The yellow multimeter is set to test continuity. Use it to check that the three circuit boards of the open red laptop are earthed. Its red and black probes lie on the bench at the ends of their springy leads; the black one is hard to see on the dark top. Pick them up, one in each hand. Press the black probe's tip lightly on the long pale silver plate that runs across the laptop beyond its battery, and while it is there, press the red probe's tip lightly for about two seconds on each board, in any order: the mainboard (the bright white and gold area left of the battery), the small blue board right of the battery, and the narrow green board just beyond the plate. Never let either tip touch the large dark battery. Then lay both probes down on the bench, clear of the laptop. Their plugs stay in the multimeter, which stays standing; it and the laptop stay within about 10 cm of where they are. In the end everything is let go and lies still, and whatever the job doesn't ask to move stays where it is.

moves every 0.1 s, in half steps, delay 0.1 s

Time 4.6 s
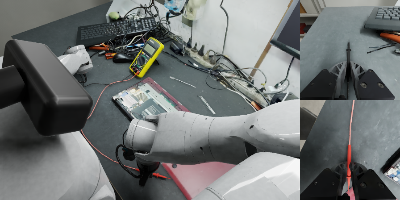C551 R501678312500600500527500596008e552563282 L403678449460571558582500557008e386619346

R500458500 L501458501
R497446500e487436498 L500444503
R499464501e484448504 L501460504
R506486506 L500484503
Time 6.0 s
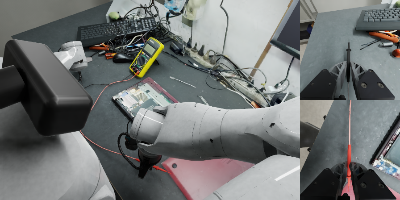C551 R501668319490599510543496590008e555556275 L409669441472572563594508533008e377613340

R524484554519538520494 L538488441487554512493
R520486550519538520494 L536484448487554512493
R522486549519540520494 L536480451487554512493
R522486546521538522494 L538478458487554512493
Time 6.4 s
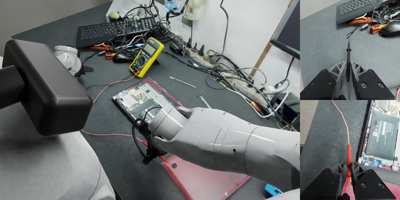C551 R505665330481594527567492574008e561560264 L418666429491577563598517492008e368603334

R525486543521538522494 L539478463488554514493
R529486539518540522494 L539478468488554514493
R529486539518538522494 L542480471487556512493
R530488537518538522494 L543478478488554511493e489428532
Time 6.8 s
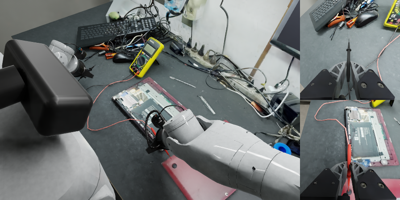C551 R509662337477587544583494555008e565566255 L426663423507582556587522457008e364593335

R532490533518538522494e508552445 L543478481488554514493e496432540
R533492529519538520494e505554445 L547478485488554514493
R532494525519540523494 L551478490487554512493
R529496522519538523494 L554480493488554514493
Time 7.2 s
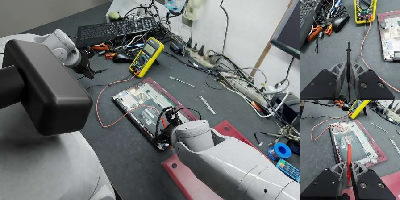C551 R516659345479575562595501530008e566575245 L437658418520588542561523424008e364581343

R531496520518538522494 L557484495488552514493e527476560
R529498516517538523494 L564488497487552512493e537486567
R529500516518536522494 L571486501488552511493
R531504512518536522494 L578490503488554511493
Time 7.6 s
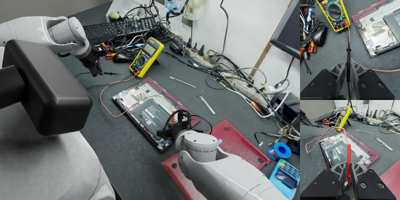C551 R522657350487562577599515505008e565582238 L450655416525594525524519405008e371576356

R531504509518538522494e488550473 L578498503488554511493
R530506508517538520494e485552476 L583506503488554511493
R527510508517538523494 L585512502487552512493
R525512503515536522494 L589522500487550512493
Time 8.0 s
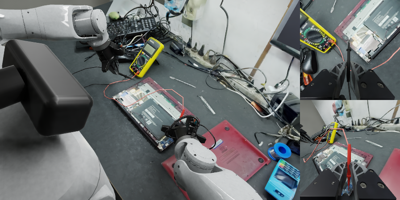C551 R528656353501549587593531482008e563591234 L467655416523597506482510402008e386572372

R523512503517534520494 L588528502488550511493
R513510502511524514494 L562528501493536510493e600468546
R507512499505516509494 L540522504496520507493e576464527
R506504500504508504494 L508510511500508506493
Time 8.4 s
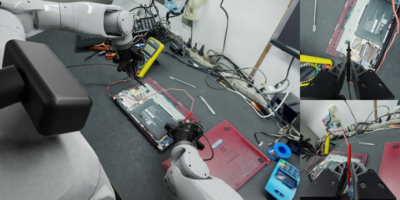C551 R532657354515541590583545466008e561598233 L484661414516598491452500413008e406570384

R503504500 L500502508
R503502500 L497500503
R503502500
hold
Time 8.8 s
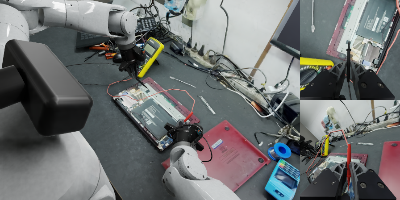C551 R532658354515540590582546466008e560599234 L484661415515598491451500413008e409568385

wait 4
R501512501 L500506503
R503524503 L501514504
R501524501 L500516503
R499518499 L500516500e517484503
R497512497 L500512500e517480503
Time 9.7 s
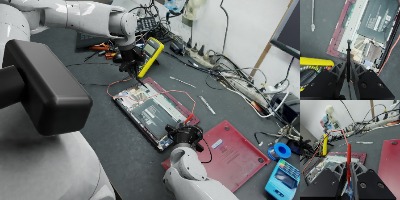C551 R533661354516540590582546465008e560600234 L484663416516598491451500413008e410568385

R497510497 L497506503
R499508499 L500504503
R499506499
R499506499
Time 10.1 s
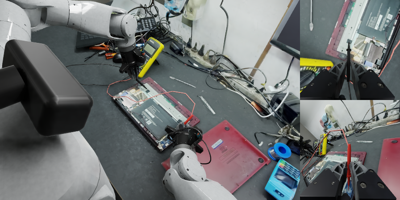C551 R533663354516540590582546465008e559601235 L484664416516598491451500413008e412565386

R497504500 Le511484500
R497504500 Le513482502
R497504497
R497506497 L499502499
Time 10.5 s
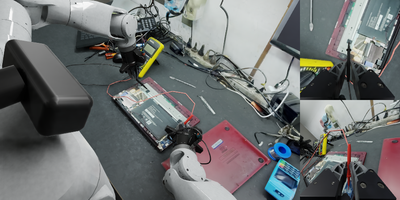C551 R532663354516540590582546466008e559601235 L484664416515598492451500413008e413564386

R497506497
R499504499
R499504499
R499504499 Le511486500
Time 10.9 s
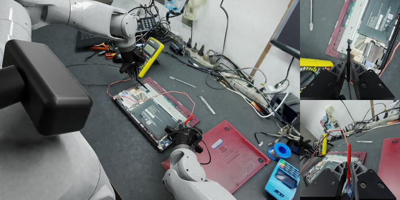C551 R532663354516540590582546466008e559601235 L484665416516598491451500413008e413564386

R499504499 Le511486500
R499504499
R499504499 L499502501
R499504499
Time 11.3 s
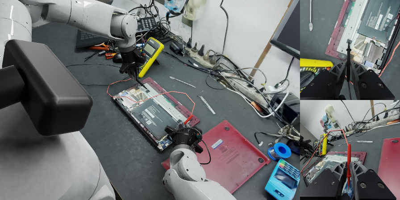C551 R532663354516540590582546466008e559601235 L484665416515598491451500413008e414562386

R499504499
R499504499
R499504499
R500504497
R499504496
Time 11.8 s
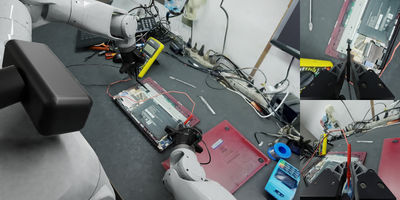C551 R532663354516540590582546466008e559601235 L484665416515598491451500413008e414562386

R499504496
R497504497
R499504499
R500504497
R499504496
R499504496
R500504497
R499504499
R499504499
R500504497
R500504497
R500486497
R500470497
R501460527
R503452561
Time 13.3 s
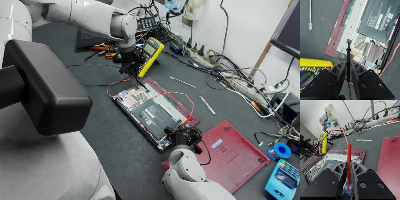C551 R531662354515542589582546465008e559601236 L484665416515598491451500413008e415562386

R504456602
R506466627
R506474642e470532598
R504480643e459536598
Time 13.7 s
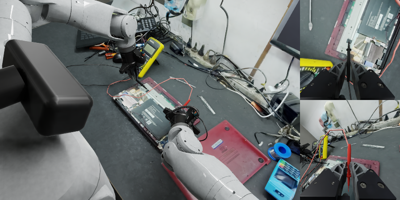C551 R531658377515542589582545465008e557603252 L484665416515598491451500413008e415562386

R503492622 Le508490500
R502496606 Le508490500
R506500578
R506500555
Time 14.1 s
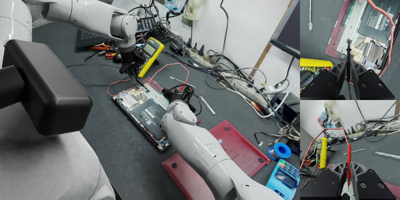C551 R531660395515542590582546465008e550607266 L484665416515598491451500413008e415561386

R508502531
R505500520
R505494511
R504490507e496508499
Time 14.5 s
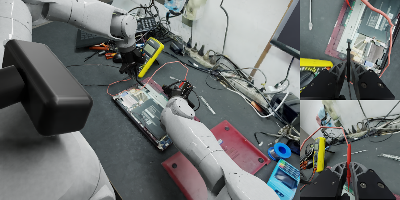C551 R531662400515542590582545465008e546609272 L484665416515598491451500413008e415561386

R506488506e497506497
R506488506
R506486506
R506486506
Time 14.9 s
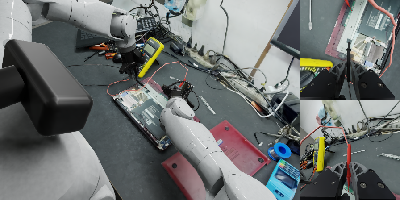C551 R531662400515542590582545465008e546610271 L484665416515598491451500413008e415560386

R506488506
R503492503
R501494501
hold
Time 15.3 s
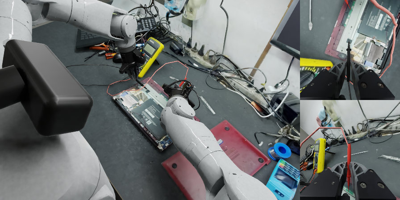C551 R531661401515541590582546465008e546609271 L484665416515598491451500413008e415560386

hold
hold
hold
R501506501
R500512503 L500502500
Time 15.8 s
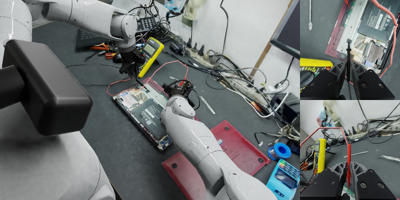C551 R531661401515540590582546466008e546609272 L484665416515598491451500413008e415560386

R499514501
R494514500
R496512499
R497510500
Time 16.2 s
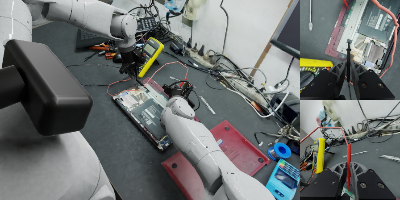C551 R531663402516540590582546466008e545610272 L484665416515598491451500413008e416560386

R497508500
R497506500
R497506500
R499506499
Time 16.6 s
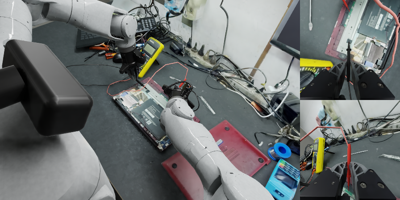C551 R531663402516540590582546466008e545610272 L484665416515598491451500413008e416560386

R499506499 L500502500
R499506499
R499506499
R499504499
R499504499
R499504499
R499504499
R499504499
R499504499
R499504499 Le508492500
R499504499 L500502500e508492500
R499504499
R499504499
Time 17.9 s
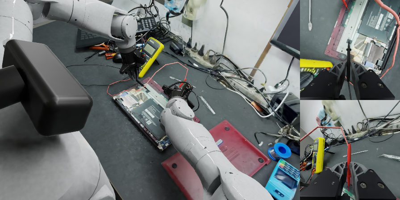C551 R531663402516540590582546466008e545610272 L484666416515598491451500413008e416560386

R499504499
R499504499
R499504499
R499504499
R499504499
R499504499
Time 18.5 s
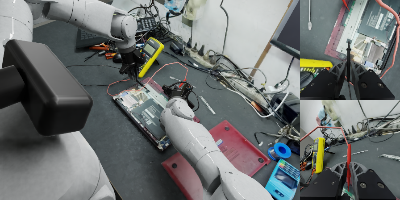C551 R531663402516540590582546466008e545610272 L484666416515598491451500413008e417560386

R497502497
R497502497
R499504499
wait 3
R499488499
R499474499
R476464498
R456454503
R418458507
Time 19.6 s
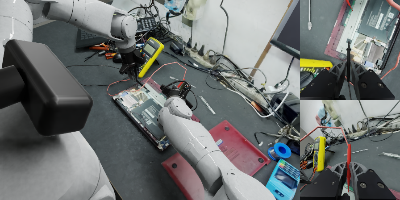C551 R528662400516542589582545464008e545610272 L484666416515598491451500413008e417560386

R392464506
R374478505e453532526
R375488503e442538526
R390494501
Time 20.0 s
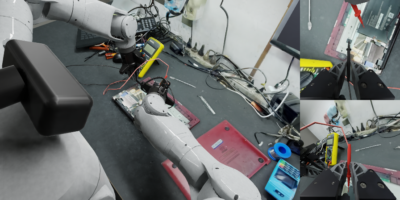C551 R504658400516541590582544465008e537614277 L484666416515598491451500413008e417560386

R405490502
R435496504
R456504506
R483506505
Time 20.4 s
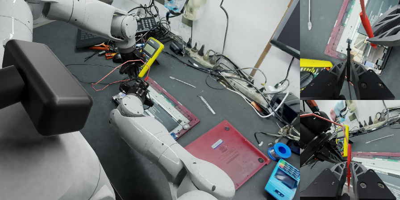C551 R489660400515541590582545466008e529618281 L484666416515598491451500413008e417560386

R493502504e486512497
R503496506e493510496
R504494504
R506488506
